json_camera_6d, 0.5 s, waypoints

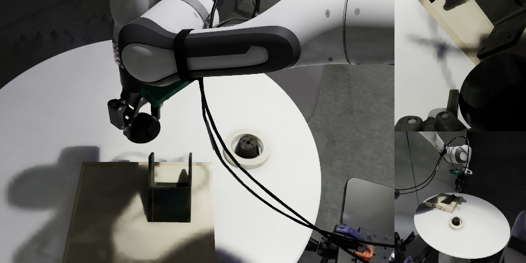R -113 -13 911, -6 70 71, -67 50 -55, 69. Camera 884, 0 -64 -77
{"arm": {"position": [-0.113, -0.013, 0.911], "rotation": [0.741, 0.506, -0.442, -0.669, 0.497, -0.553], "gripper": 0.069}}

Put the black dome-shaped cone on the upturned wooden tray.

{"arm": {"position": [-0.173, 0.058, 0.937], "rotation": [0.740, 0.515, -0.432, -0.669, 0.498, -0.551], "gripper": 0.028}}
